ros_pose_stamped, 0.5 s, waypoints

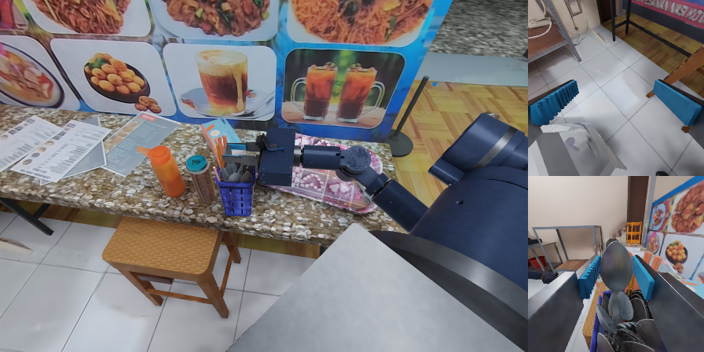R 523 -292 243, 77 64 -5, 64 -77 -4, 37. L 580 421 -158, 75 1 -66, -1 -100 -3, 91. Base. Head -42 50. Camera 133 -55 682, 48 -43 -76, -67 -74 -1
right_pose: {position: {x: 0.5235, y: -0.2920, z: 0.2429}, orientation: {x: -0.685, y: -0.232, z: -0.644, w: 0.250}}
right_gripper: {position: 0.0374}
left_pose: {position: {x: 0.5796, y: 0.4207, z: -0.1578}, orientation: {x: -0.912, y: 0.012, z: -0.411, w: 0.009}}
left_gripper: {position: 0.0914}
base: {forward: 0.0000, left: 0.0000, turn_left: 0.000}
head: {pan: -0.734, tilt: 0.873}

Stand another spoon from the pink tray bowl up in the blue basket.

right_pose: {position: {x: 0.5259, y: -0.2940, z: 0.2280}, orientation: {x: -0.688, y: -0.233, z: -0.640, w: 0.249}}
right_gripper: {position: 0.0000}
